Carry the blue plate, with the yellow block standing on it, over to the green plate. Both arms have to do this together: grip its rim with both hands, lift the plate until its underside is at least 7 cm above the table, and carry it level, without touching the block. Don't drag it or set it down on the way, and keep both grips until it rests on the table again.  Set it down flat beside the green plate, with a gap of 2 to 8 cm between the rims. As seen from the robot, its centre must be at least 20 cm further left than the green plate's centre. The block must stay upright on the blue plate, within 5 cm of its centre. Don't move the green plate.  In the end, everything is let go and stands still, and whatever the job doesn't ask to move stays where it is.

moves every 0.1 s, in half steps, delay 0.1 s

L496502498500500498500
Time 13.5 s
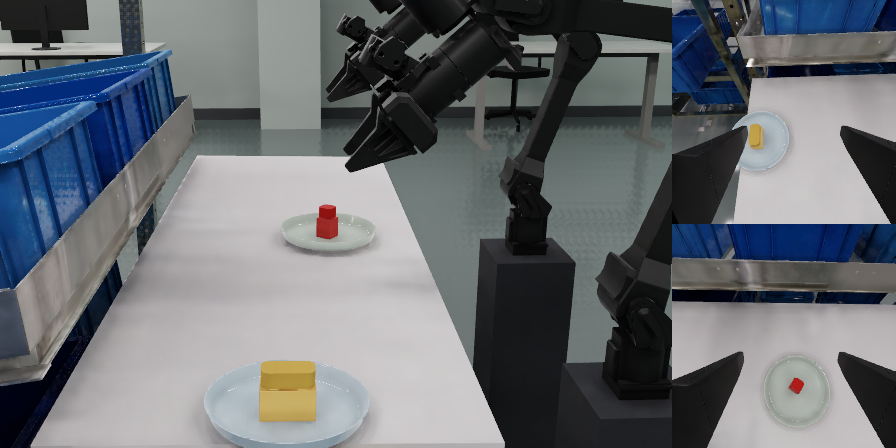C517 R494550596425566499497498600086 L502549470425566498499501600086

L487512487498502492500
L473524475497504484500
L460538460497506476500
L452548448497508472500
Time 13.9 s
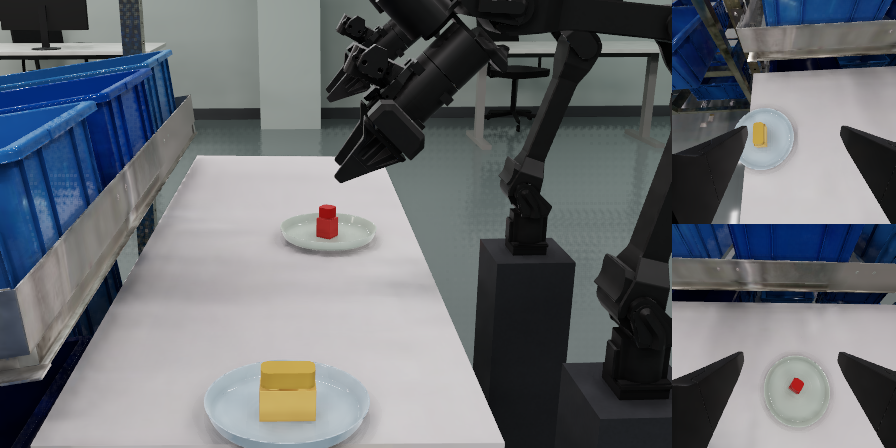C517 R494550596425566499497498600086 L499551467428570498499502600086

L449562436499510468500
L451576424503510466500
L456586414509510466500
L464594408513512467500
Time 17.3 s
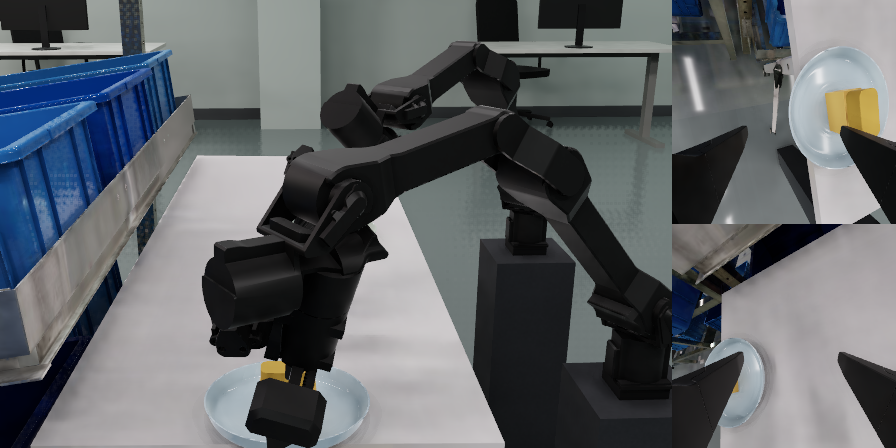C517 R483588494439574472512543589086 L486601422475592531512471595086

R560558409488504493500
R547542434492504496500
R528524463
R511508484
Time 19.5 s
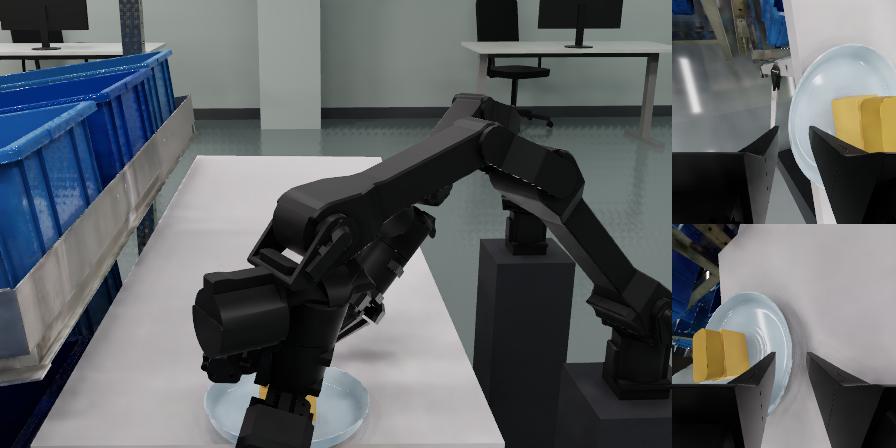C517 R491609470441574468517550585027 L483609425475591533513470594027

R496508496 L496510502
R496504496 L498508502
R494504496 L498508502
R494506496 L498510502
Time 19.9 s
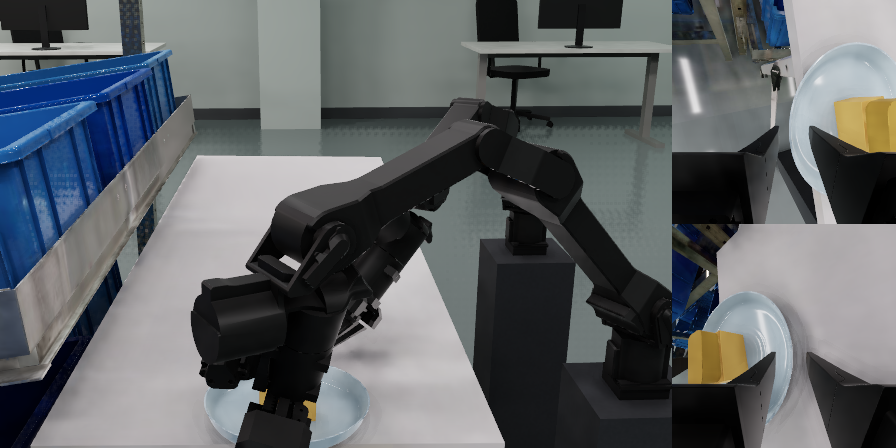C517 R490610470441574468517550585027 L483611425475591533513470594027

R496506496 L498510502
R498504498 L498506502
R496502498498500502495 L498506502500500500496
R494506498498500500495 L498508502
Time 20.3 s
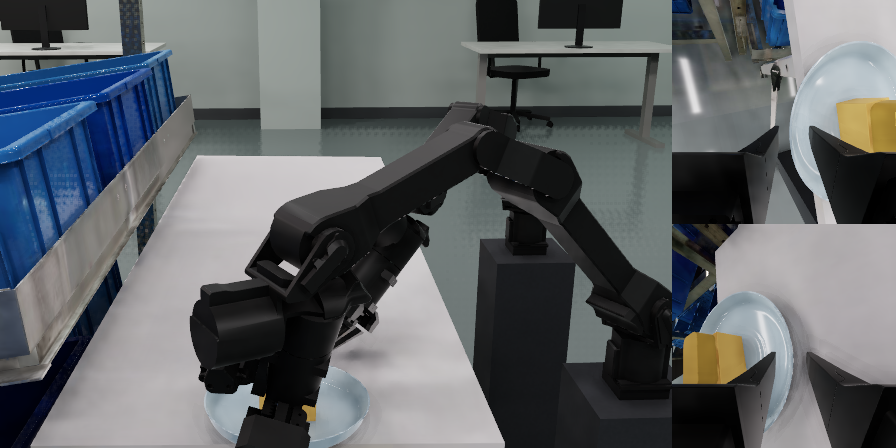C517 R489611469441574468517550585026 L482612426475591533513470594027

R496508496 L498510502
R496504496 L498508502
R498504498500498500492 L500504500500498500494
R498502500500498500494 L500502502500498498494
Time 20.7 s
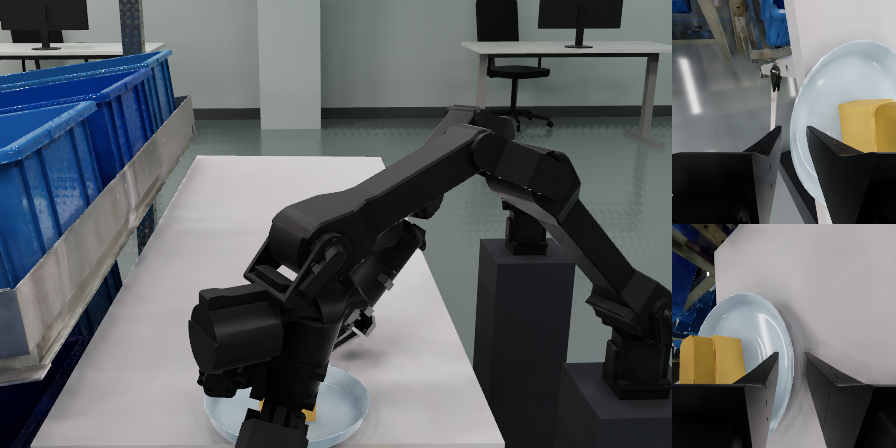C517 R488612469441574468517551584020 L482613426475591533513470594021

R500502500500500500492 L500502500500500500490
R500502500 L500502500
R500502498500500500489 L500502500500500500488
R498500498500500500494 L500504500500500500493
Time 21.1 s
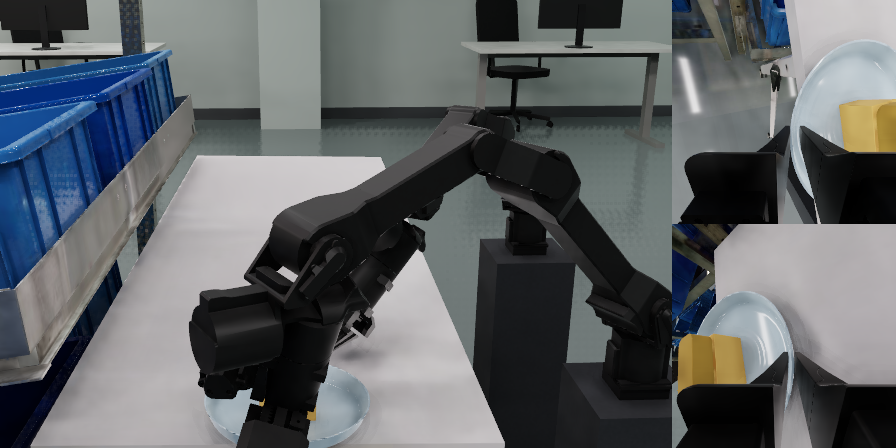C517 R488613469441574467517551585004 L482613426475591533513470594007

L500502500500500500494
L500502500500500498494
L500502500500500498494
hold
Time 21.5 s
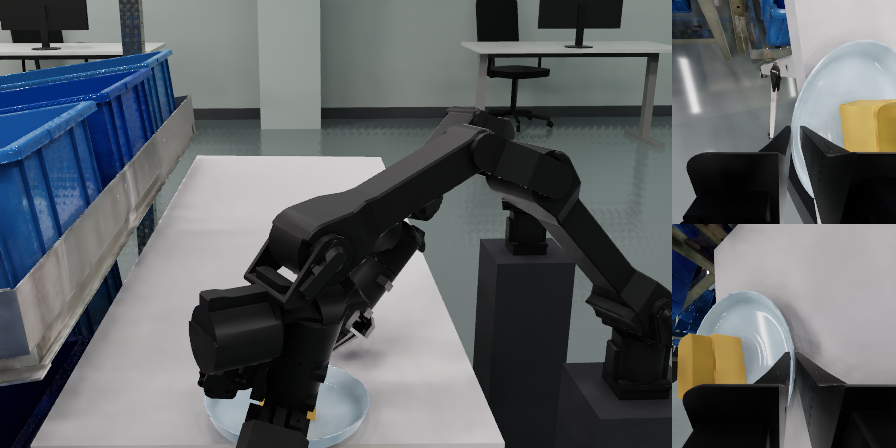C517 R488613469441574468517550585002 L482613426475591533513470594006

hold
hold
R500498502 L500498498
R502494500 L500494500
R500482504 L500482504
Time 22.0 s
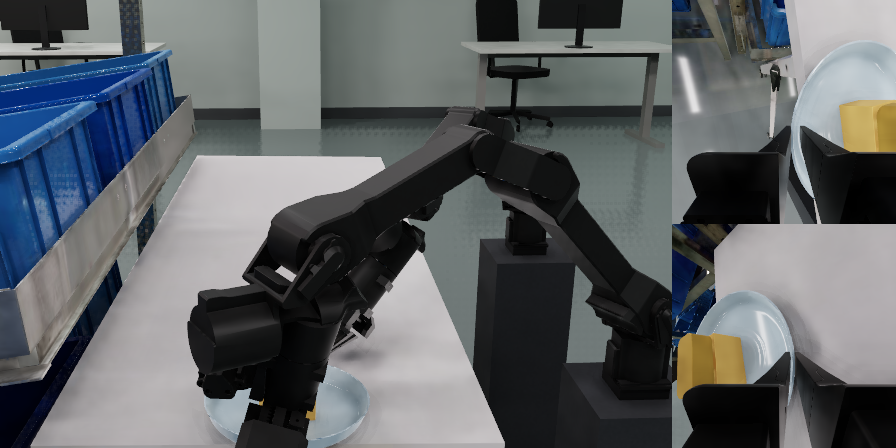C517 R488613469441574468517550585002 L482613426475591533513469594006

R500472506 L502476504
R502466506 L502470506
R500470506 L502474504
R502470504 L502474504
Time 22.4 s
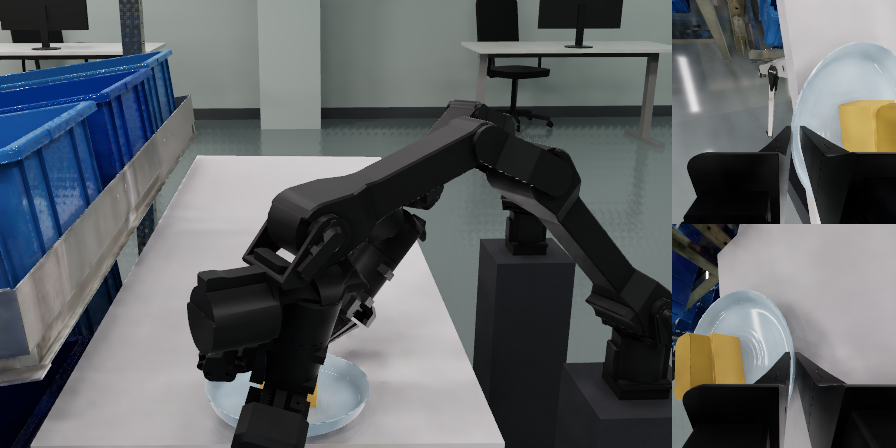C517 R489609470441574468517550585002 L482609427475591533513469594006

R500466504 L502472506
R500464506 L502470506
R502464506 L502468506
R502476504 L502480504
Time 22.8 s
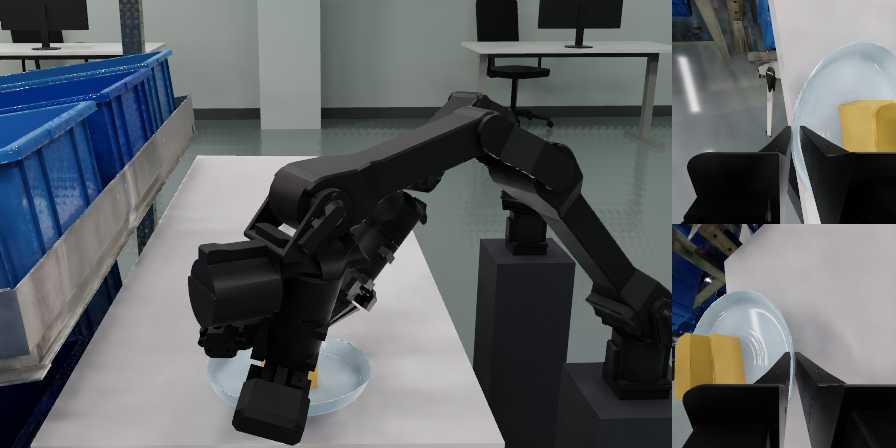C517 R489604471441574468517550585002 L482604428475591533513469594006

R502476506 L502480504
R502474508 L502478506
R504466508 L502472510
R502470508 L502476508
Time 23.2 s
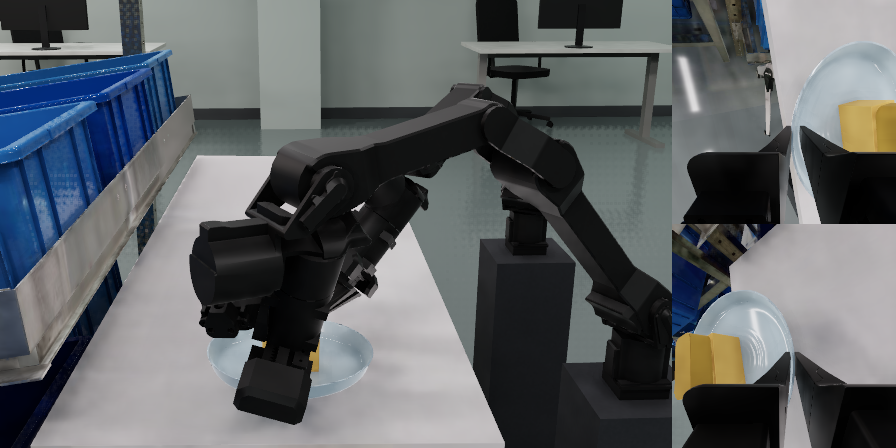C517 R489600472441574468517550585002 L483600429476591533513469594006

R502472510 L504478510
R501474516 L503478514
R503474518 L503478516
R503480514 L503484514
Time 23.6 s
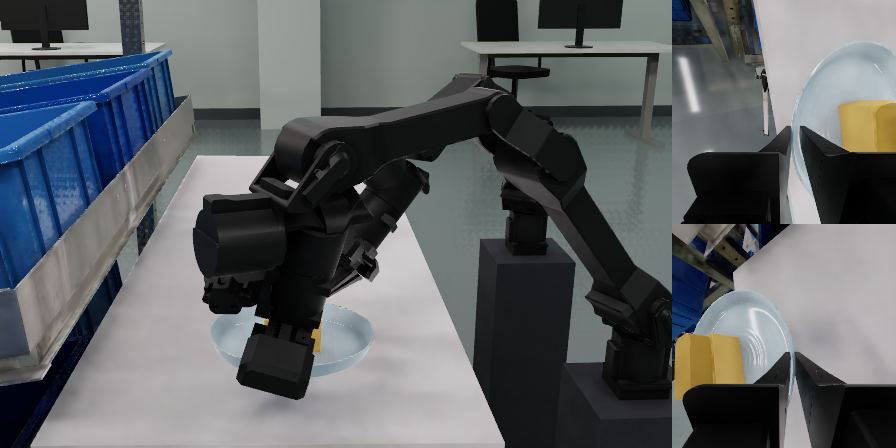C517 R490595475441574468517550585002 L483595432475591533513469594006

R502488508 L502492508
R502490506 L502496506
R502492508 L502496508
R502490508 L504494508
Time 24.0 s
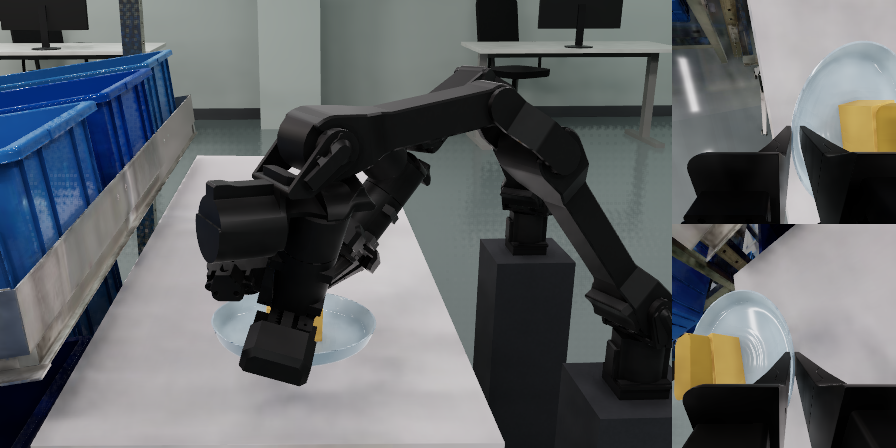C517 R490593476441574468517550585002 L484593434475591533513469594006

R502492508 L502494508
R502490506 L502496506
R502490506 L502496508
R502490506 L502496508
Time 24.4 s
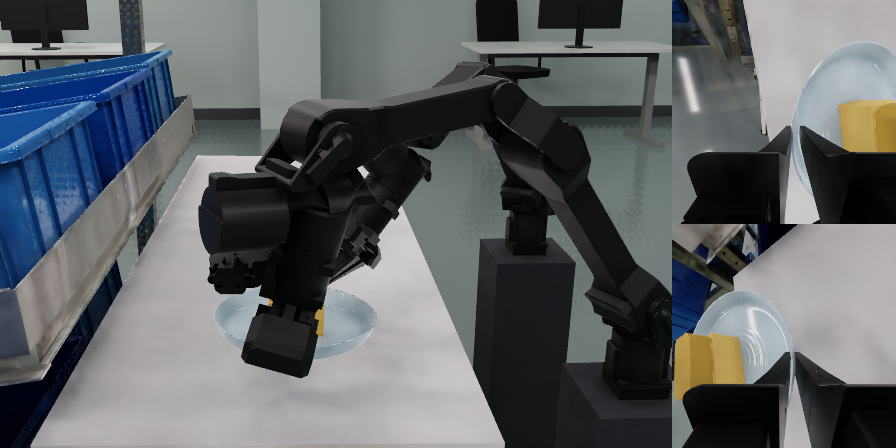C517 R490592478441574468517550585002 L484592436475591533513469594006

R502492506 L502498504
R500492502
R500494500
R500494500
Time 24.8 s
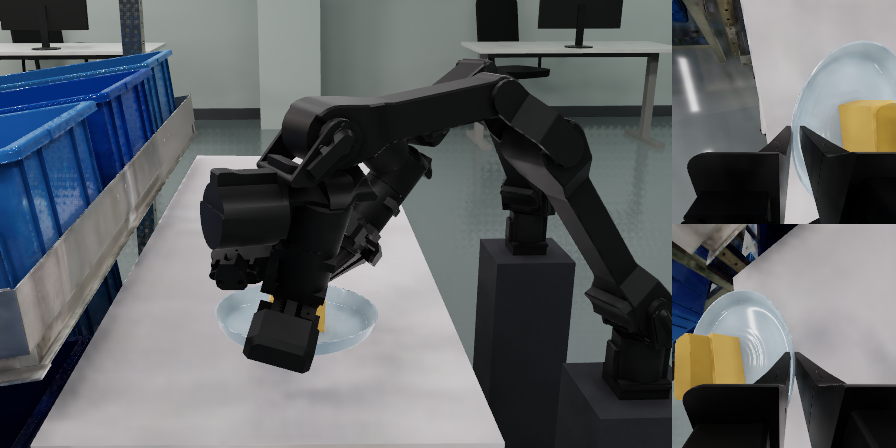C517 R491592479441574468517550585002 L484591437475591533513469594006

R500494500
R500494500
R498494500
R498494500
R500496498
R500496498
R500494498
R500496500
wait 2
R501498512 L503498512
R505494524 L505496522
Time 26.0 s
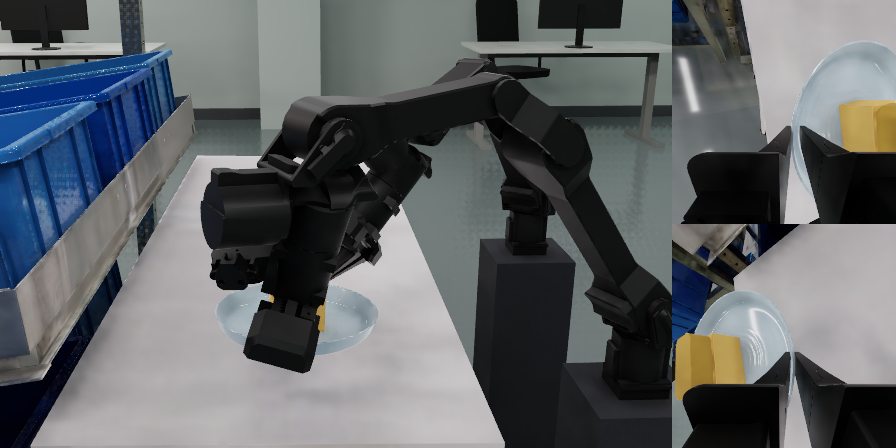C517 R491591479441574468517550585002 L485591437475591533513469594006

R507496528 L505496530
R503496518 L503498520
R503498518 L503498518
R505498522 L507500524
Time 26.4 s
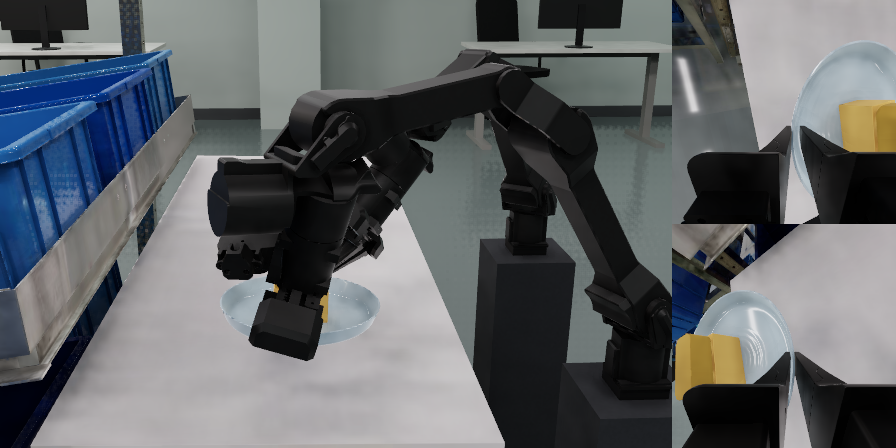C517 R492591484441574468517550585002 L485590441475591533513469594006

R507500526 L507500530
R507502530 L507502530
R507500528 L507500528502500500495
R505500528 L507502528
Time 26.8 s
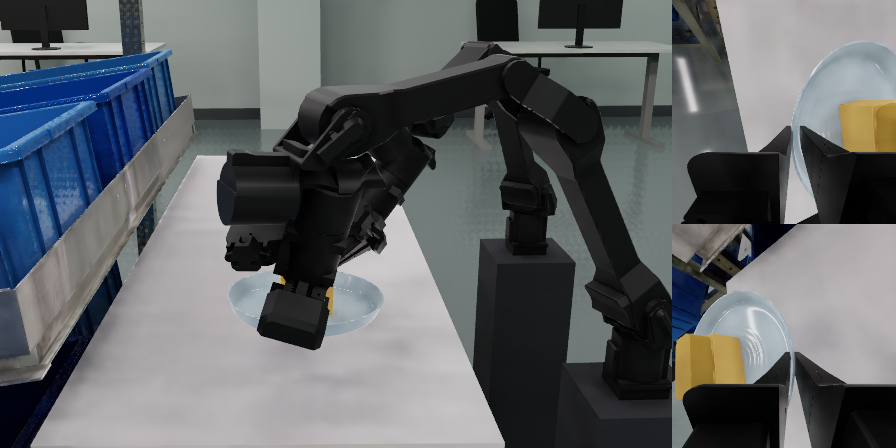C517 R493591489441574468517550585002 L487590447475591533513470594006

R507500528 L507500530
R503500522 L505500522
R505498520 L505500522
R505500524 L505500526
